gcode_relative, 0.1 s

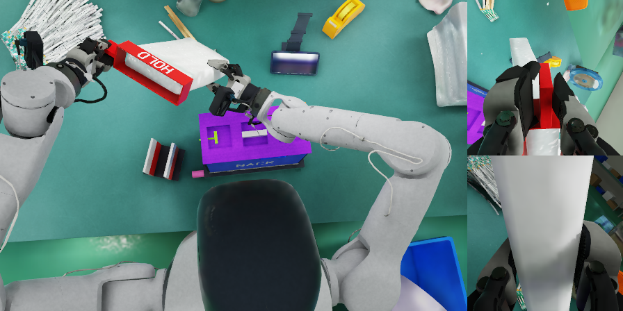R 520 63 358, 58 82 0, 67 -47 58, 44. L 518 271 520, 71 -29 -64, 54 -37 76, 11. Camera 147 17 1279, 16 -1 -99, -6 -100 0

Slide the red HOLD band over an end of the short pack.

T1 G91 G1 X0.0 Y0.0 Z0.0 A0.0 B0.0 C0.0 S25.4
T2 G91 G1 X1.5 Y-1.8 Z0.0 A1.8 B2.9 C0.0 S0.0
